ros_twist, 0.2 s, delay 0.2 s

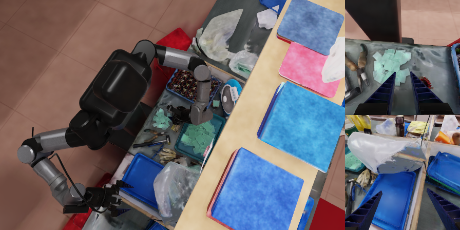R 245 -419 240, 76 30 -58, 37 -93 0, 103. L 186 109 74, -71 -7 -70, -10 99 0, 36. Camera 363 -183 1375, -12 22 -97, 88 48 0

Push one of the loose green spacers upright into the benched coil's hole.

right_twist: {linear: {x: 0.000, y: 0.000, z: 0.000}, angular: {x: 0.00, y: 0.00, z: 0.00}}
right_gripper: {position: 0.103}
left_twist: {linear: {x: -0.018, y: -0.055, z: -0.033}, angular: {x: 0.02, y: 0.03, z: -0.36}}
left_gripper: {position: 0.034}
